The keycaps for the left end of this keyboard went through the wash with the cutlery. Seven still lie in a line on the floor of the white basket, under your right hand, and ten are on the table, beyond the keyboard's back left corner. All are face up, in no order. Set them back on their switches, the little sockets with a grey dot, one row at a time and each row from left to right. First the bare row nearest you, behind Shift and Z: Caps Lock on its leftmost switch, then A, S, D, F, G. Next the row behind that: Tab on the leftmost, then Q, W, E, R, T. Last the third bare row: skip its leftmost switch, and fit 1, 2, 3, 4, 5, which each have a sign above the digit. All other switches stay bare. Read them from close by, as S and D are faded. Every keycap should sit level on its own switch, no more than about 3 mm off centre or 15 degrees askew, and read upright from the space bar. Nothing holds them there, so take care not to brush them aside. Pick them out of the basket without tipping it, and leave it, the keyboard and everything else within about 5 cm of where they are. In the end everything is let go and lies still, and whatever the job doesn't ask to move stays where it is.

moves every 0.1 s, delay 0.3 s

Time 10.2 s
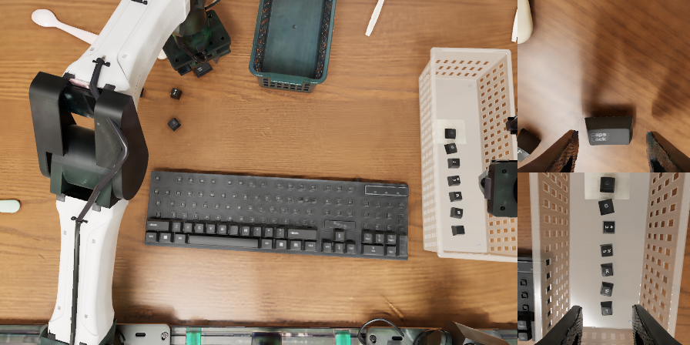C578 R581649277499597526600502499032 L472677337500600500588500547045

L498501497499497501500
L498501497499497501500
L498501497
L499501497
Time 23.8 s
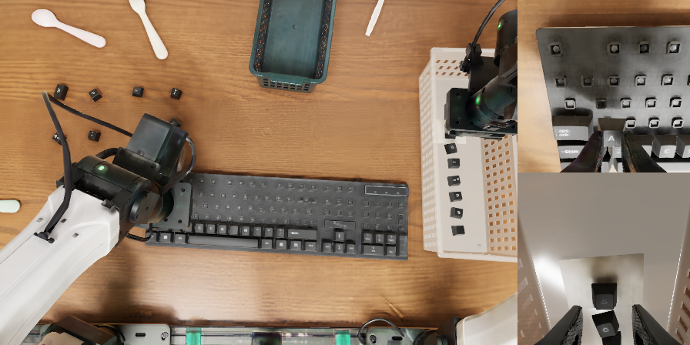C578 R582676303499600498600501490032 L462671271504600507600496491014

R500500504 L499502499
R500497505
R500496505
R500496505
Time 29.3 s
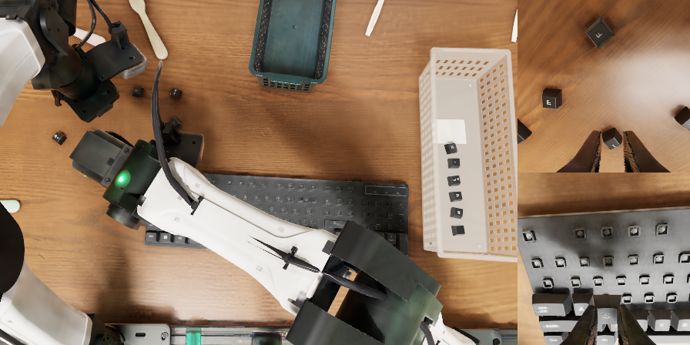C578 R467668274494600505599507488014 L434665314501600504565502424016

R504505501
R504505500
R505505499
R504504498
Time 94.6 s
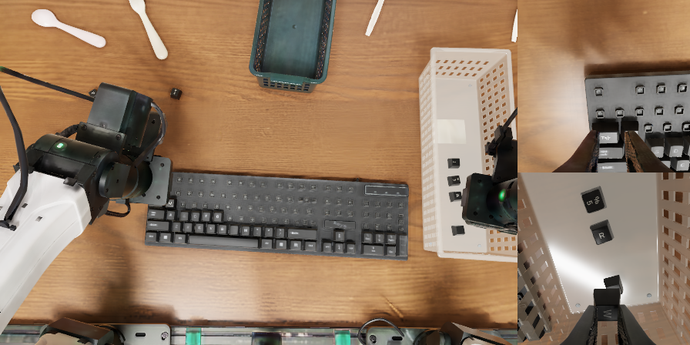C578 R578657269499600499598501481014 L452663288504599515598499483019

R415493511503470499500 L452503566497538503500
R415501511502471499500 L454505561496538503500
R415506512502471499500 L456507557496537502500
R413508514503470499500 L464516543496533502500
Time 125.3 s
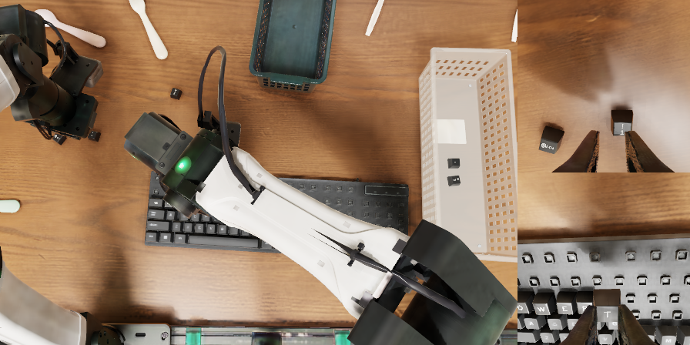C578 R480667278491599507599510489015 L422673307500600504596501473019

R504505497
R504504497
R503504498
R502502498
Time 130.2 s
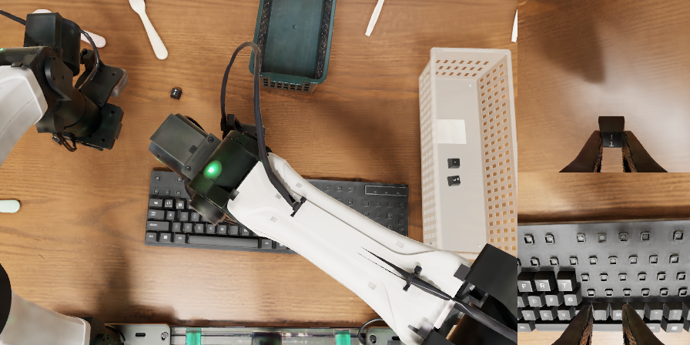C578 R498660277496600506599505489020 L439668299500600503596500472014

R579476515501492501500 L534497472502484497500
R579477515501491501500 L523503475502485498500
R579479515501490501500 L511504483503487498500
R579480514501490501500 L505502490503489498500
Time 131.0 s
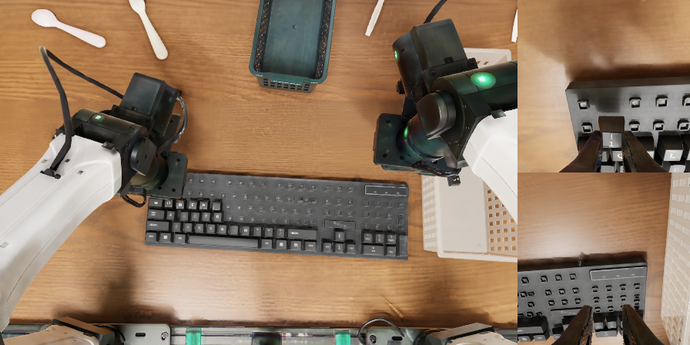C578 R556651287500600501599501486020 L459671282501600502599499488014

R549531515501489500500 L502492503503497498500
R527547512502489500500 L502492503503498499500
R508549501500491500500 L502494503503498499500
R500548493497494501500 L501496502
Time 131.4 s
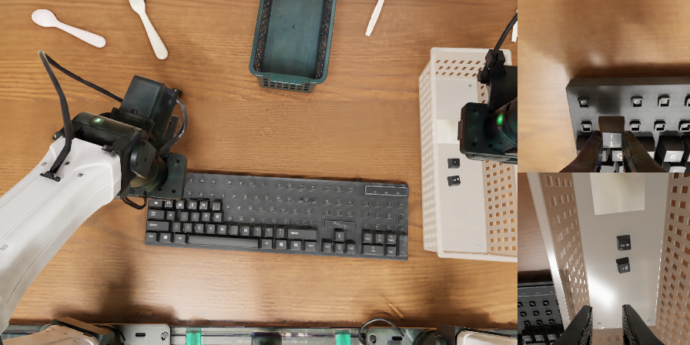C578 R582657293501600504600500491020 L459671282501600504599499490014

R500532494498497501500 L500498502
R501521496 L500499501
R501509498
R501504499
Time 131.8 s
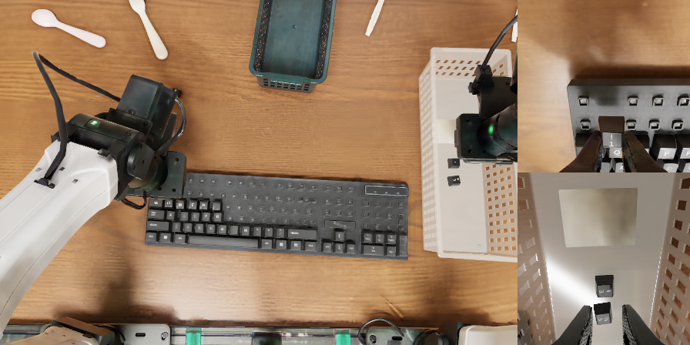C578 R582671293501600503600500496020 L459669282502600506600498491014

hold
hold
R501501498
hold
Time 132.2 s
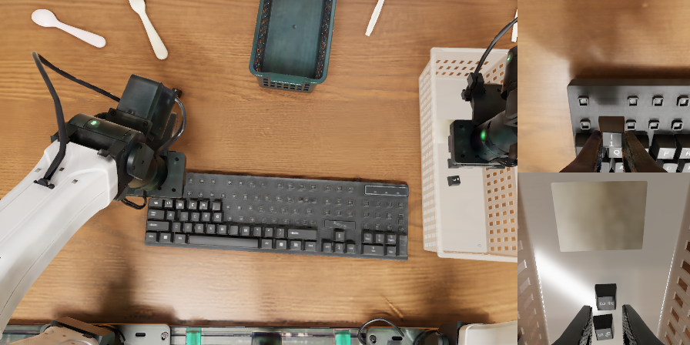C578 R582673292501600503600500497020 L459669282502600506600498491014

hold
hold
hold
hold
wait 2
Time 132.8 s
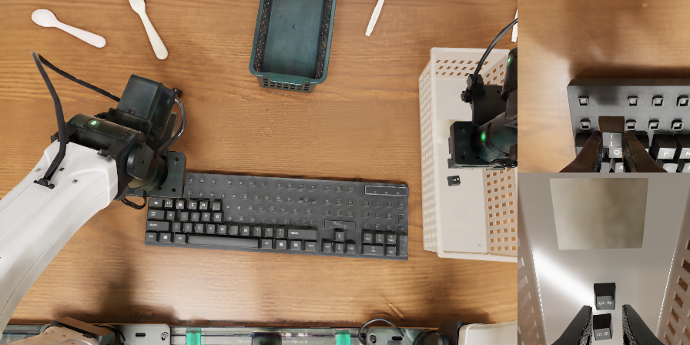C578 R582673292500600502600500497020 L459669282502600506600498491014

hold
L500503498
L499505496
L498510492
L496514486
L496513486
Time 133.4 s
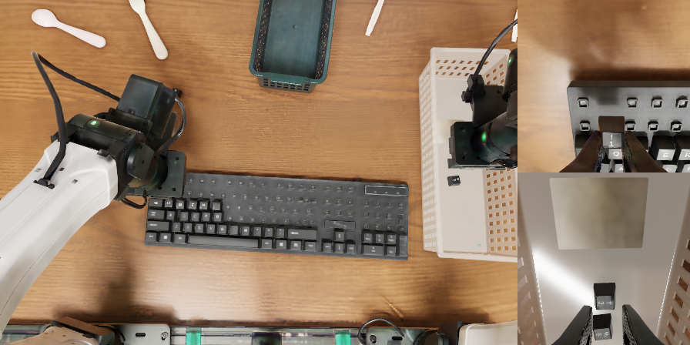C578 R582673292500600503600500497020 L459670283503600507600498491014

L497510488
L499506492
L499504494
L499503495
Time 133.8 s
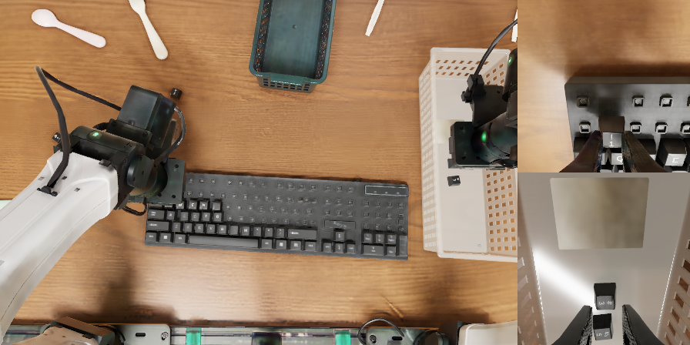C578 R582673292500600503600500497020 L458673280502600507600498491014

L499503495
L499503495
L499503495
L500502496
L500501498
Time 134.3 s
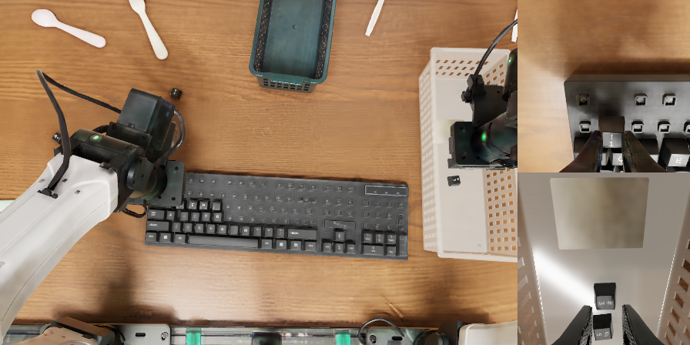C578 R582673292500600503600500497020 L458673280502600507600498491014

hold
hold
hold
L500500500500500500514
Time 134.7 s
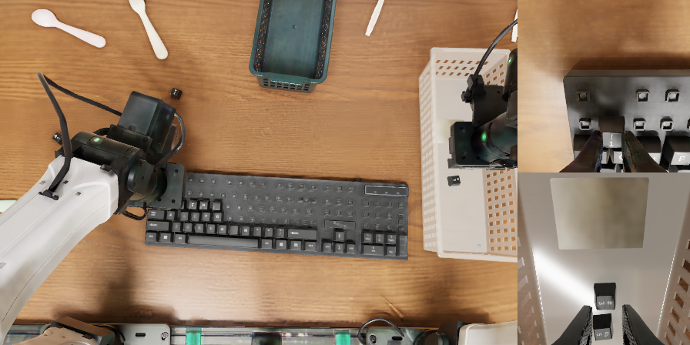C578 R582673292500600503600500497020 L458674279502600506600498491014

L500500500500500500511
L500500500500500500506
hold
hold
hold
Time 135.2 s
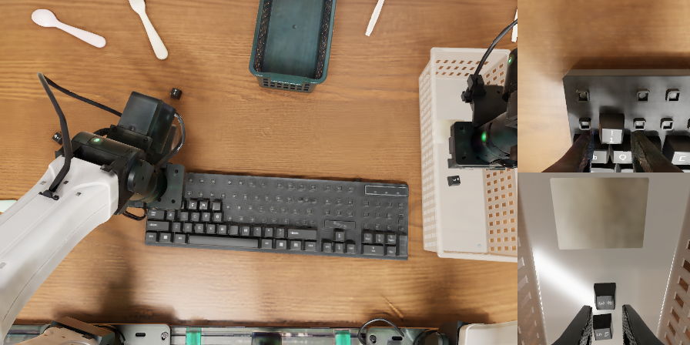C578 R582673292500600503600500497020 L458674279502600506600498491026

L501491504504500499500
L503481508508500497500
L491473513507495497500
L479472515503489498500
L458480524499479498500
L444486536499473497500
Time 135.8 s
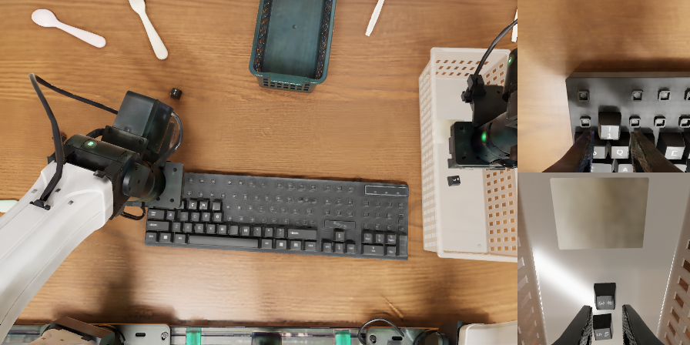C578 R582673292500600503600500497020 L459669281504599513600497491026

L436494539498469496500
L435502535495468496500
L436503534495467496500
L435503535496466496500
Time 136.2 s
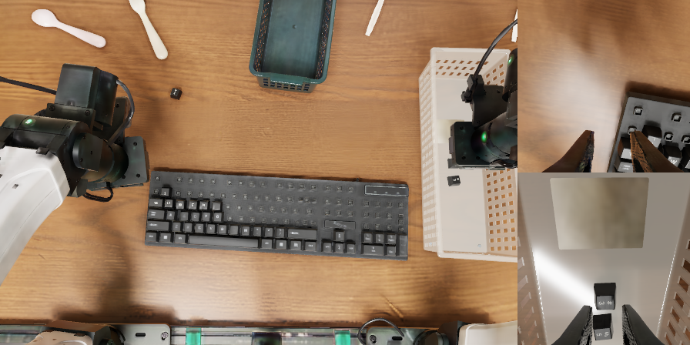C578 R582673292500600503600500497020 L441664290501599513598497519026

L438505533497465496500
L441507530497465497500
L455515521497468497500
L465522514498471498500
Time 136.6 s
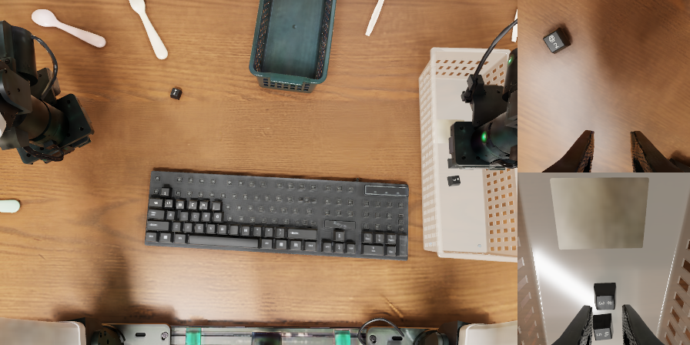C578 R582673292500600503600500497020 L419664301499600509585496553026

L479523505497477498500
L486520503498482499500
L490511504500489499500
L491507503500493500500
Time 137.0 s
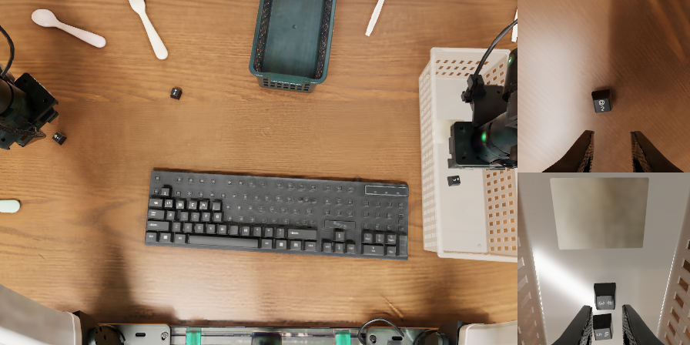C578 R582673292500600503600500497020 L408670305499600505566497575026

L492507500499495500500
L493507500498497499500
L493507499498497499500
L493507500
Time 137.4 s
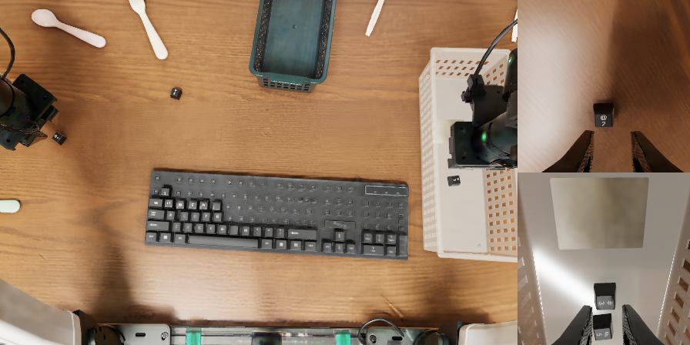C578 R582673292500600503600500497020 L408671306499600506560496580026

L494505500
L497501502
L498499502
hold
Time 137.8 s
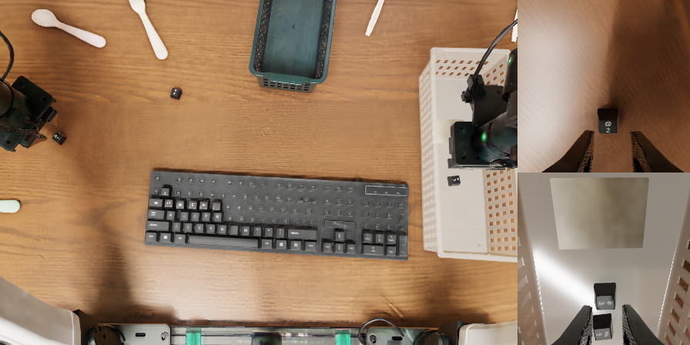C578 R582673292500600503600500497020 L406673306499600504558497582025

hold
hold
hold
hold
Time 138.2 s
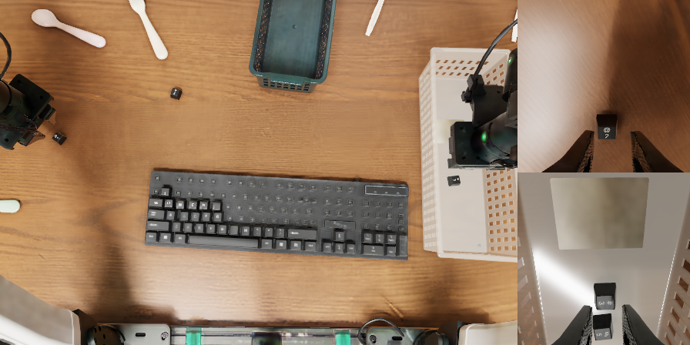C578 R582673292500600503600500497020 L406673306499600505557497582025

L502503498499501500506
L503506497499501500506
L505510494497501499500
L507514491495501498500
L508515490495501498500
L508514490496501498500
L508510491497501499500
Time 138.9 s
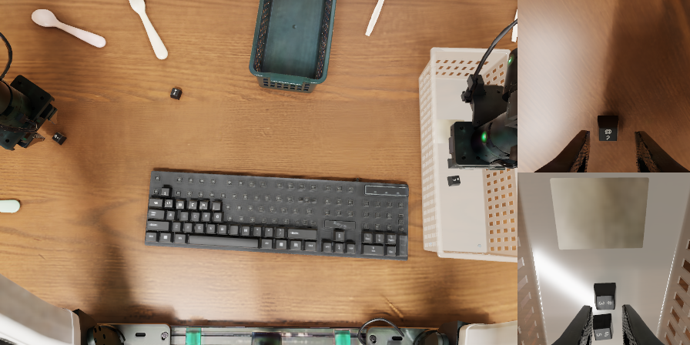C578 R582673292500600503600500497020 L406675306500600503557498582031

L507508493
L506507494
L506506494
L505506494
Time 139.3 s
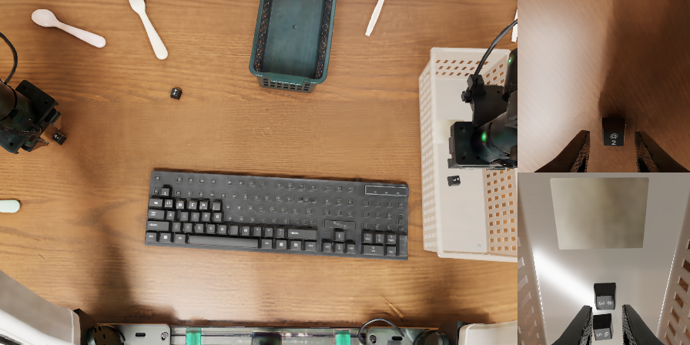C578 R582673292500600503600500497020 L406676305500600501557499582031

L505506494
L504505496
L503502499
L502501500
L502500500
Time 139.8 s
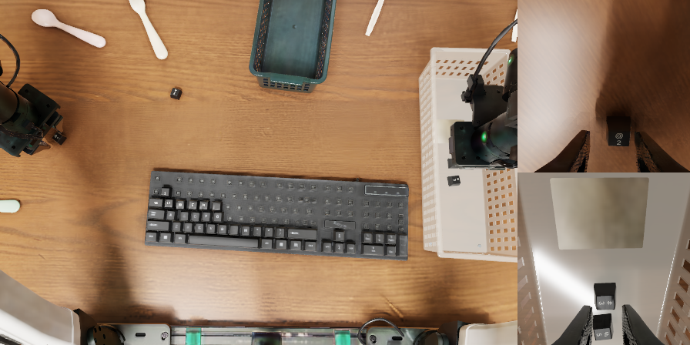C578 R582673292500600503600500497020 L407677303501600500557500582031

L502500500
hold
hold
L500500501500500500479
L500500501500500500479
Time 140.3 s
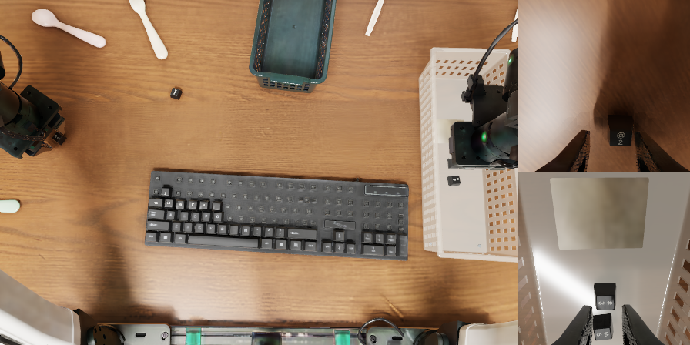C578 R582673292500600503600500497020 L407678303501600499557500582031

L500500501500500500489
hold
hold
hold
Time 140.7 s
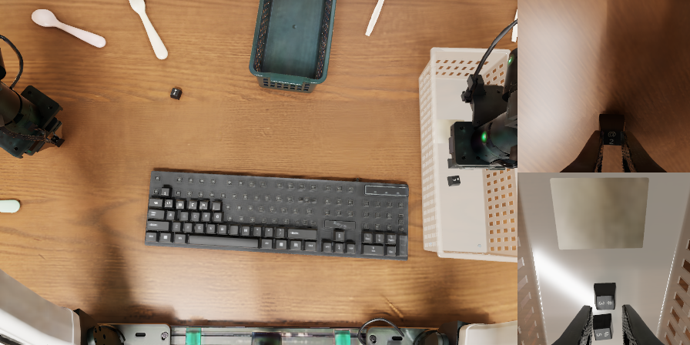C578 R582673292500600503600500497020 L407678303501600499557500582013

L498490504503500501506
L497480507506500502500
L509470503506505502500
L521459499506511502500
L544461491505521502500
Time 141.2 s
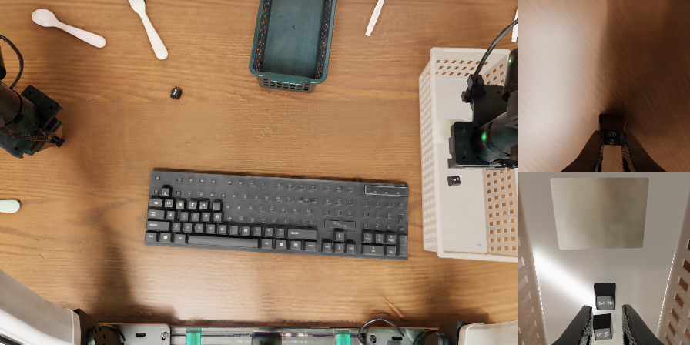C578 R582673292500600503600500497020 L407678303501600499557500582013

L560470484504529502500
L569481478502534502500
L570485476502535502500
L568485475502535502500
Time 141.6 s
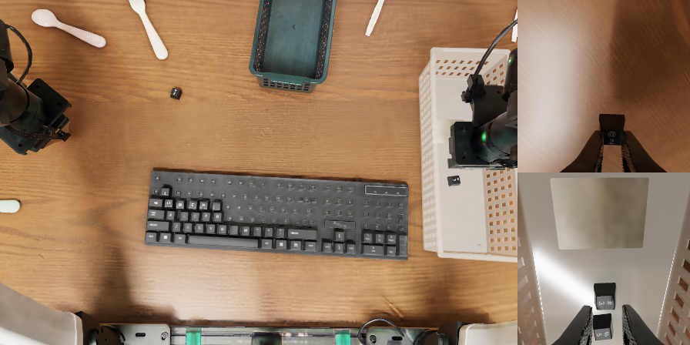C578 R582673292500600503600500497020 L420669302500600504570497571013

L567485476503535502500
L561487477503535503500
L556491476503535503500
L540498476502531503500
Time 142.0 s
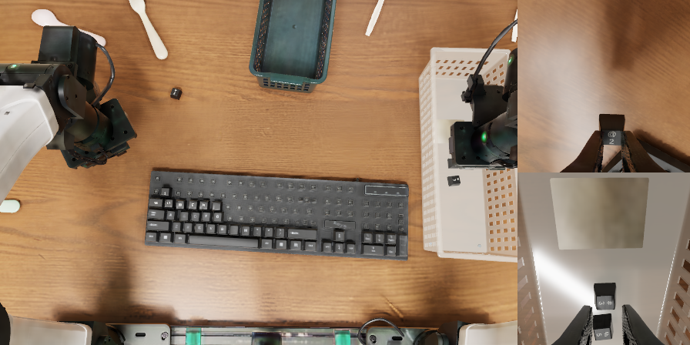C578 R582673292500600503600500497020 L446666294501600504592497538013

L527504475502527502500
L511506482503520502500
L503504488503515501500
L498499495503509501500
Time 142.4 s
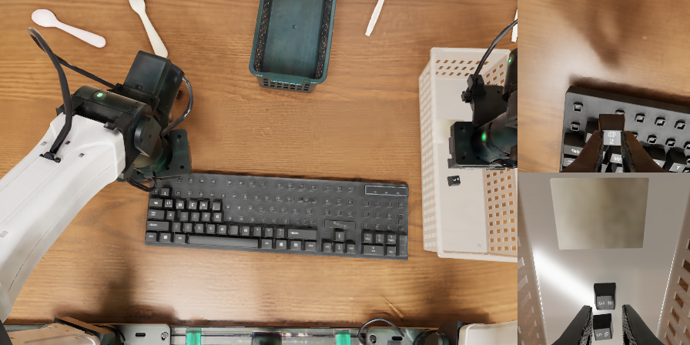C578 R582673292500600503600500497020 L464668284501600503600499502013

L498495499503506500500
L499493502504504500500
L499493502504503500500
L499493502504503500500
